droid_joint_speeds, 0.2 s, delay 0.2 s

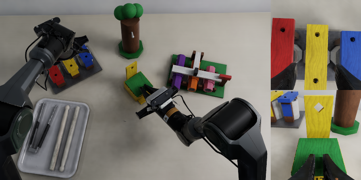R joints 40 124 -34 1 -67 0, 358 -33 67, 77 57 -28, 59 -80 0, 10. L joints -15 115 -90 18 55 -56, 460 239 134, 34 21 -92, 53 -85 0, 51. Camera -2 1 856, 41 0 -91, 0 -100 0

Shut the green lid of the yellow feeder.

[0.00, 0.00, 0.00, 0.00, -0.01, 0.00, 1.00, 0.00, 0.00, 0.00, 0.00, 0.00, 0.00, 0.45]
